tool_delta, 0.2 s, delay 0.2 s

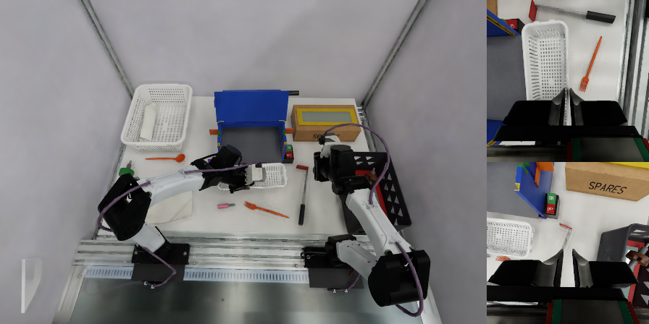R 271 821 455, -12 65 75, 99 0 16, 18. L 14 864 405, 72 69 10, 3 11 -99, 7. Camera 960, 0 86 51, 100 0 0

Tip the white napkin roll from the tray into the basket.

R500500500500500500499 L475500524500496501493
